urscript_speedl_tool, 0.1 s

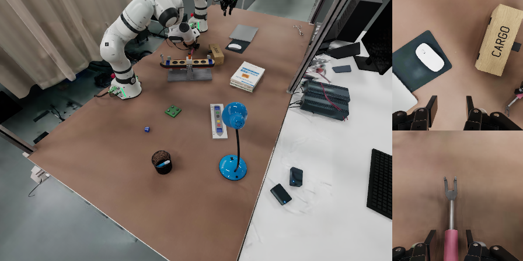R -30 830 1489, 16 77 62, 96 1 -26, 44. L 234 566 1510, 0 100 0, -89 0 -46, 43. Camera 849, -1 81 59, 100 1 0

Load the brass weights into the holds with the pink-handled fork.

speedl(in_tool([0.003, 0.003, 0.002, 0.00, 0.00, 0.00]), a=5) # right
rq_move(130) # right
speedl(in_tool([0.000, 0.000, 0.000, 0.00, 0.00, 0.00]), a=5) # left
rq_move(132) # left
